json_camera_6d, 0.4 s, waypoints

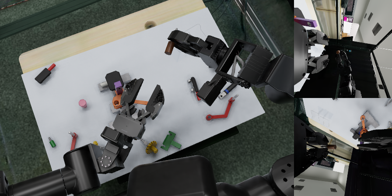R 81 -168 832, -69 -38 62, -51 -36 -78, 10. L 6 -39 839, 42 -89 18, 89 36 -27, 44. Camera 1046, 1 -28 -96
{"right": {"position": [0.081, -0.168, 0.832], "rotation": [-0.516, 0.855, -0.056, -0.508, -0.358, -0.783], "gripper": 0.010}, "left": {"position": [0.006, -0.039, 0.839], "rotation": [-0.171, -0.271, -0.947, 0.892, 0.365, -0.265], "gripper": 0.044}}

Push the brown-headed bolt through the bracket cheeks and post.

{"right": {"position": [0.081, -0.168, 0.832], "rotation": [-0.516, 0.854, -0.058, -0.507, -0.360, -0.783], "gripper": 0.000}, "left": {"position": [0.027, -0.060, 0.825], "rotation": [-0.383, -0.330, -0.863, 0.846, 0.249, -0.471], "gripper": 0.044}}
